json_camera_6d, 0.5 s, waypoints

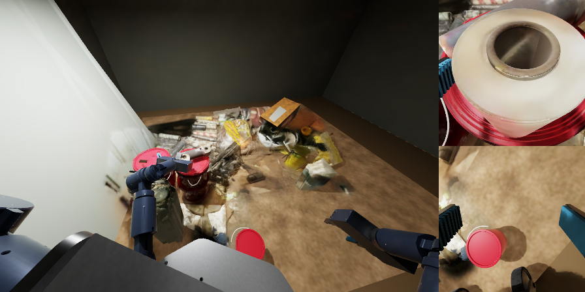R 431 304 509, 8 39 92, 72 61 -33, 74. L -207 83 832, 14 -7 99, 97 19 -12, 84. Base. Head 18 42. Camera 695, 1 -75 -66
{"right": {"position": [0.431, 0.304, 0.509], "rotation": [0.688, -0.688, 0.231, 0.721, 0.612, -0.325], "gripper": 0.074}, "left": {"position": [-0.207, 0.083, 0.832], "rotation": [0.177, -0.980, -0.090, 0.974, 0.188, -0.124], "gripper": 0.084}, "base": [0.000, 0.000, 0.000], "head": [0.313, 0.732]}

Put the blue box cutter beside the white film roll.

{"right": {"position": [0.431, 0.304, 0.509], "rotation": [0.689, -0.687, 0.233, 0.720, 0.612, -0.325], "gripper": 0.074}, "left": {"position": [-0.220, 0.076, 0.769], "rotation": [0.259, -0.962, -0.080, 0.954, 0.268, -0.131], "gripper": 0.084}, "base": [0.000, 0.000, 0.000], "head": [0.311, 0.730]}
